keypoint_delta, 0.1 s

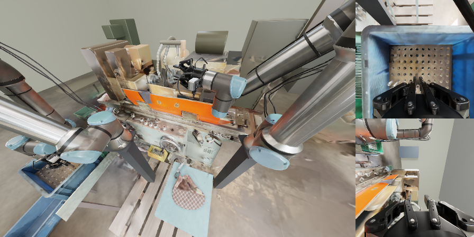R -16 194 539, -77 0 64, 0 -100 0, 44. L -852 728 282, -1 100 1, -37 0 -93, 12. Camera 881, -3 71 70, 100 4 0

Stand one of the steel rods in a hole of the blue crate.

R500500500500495500500504500 L500502500504500511496500489
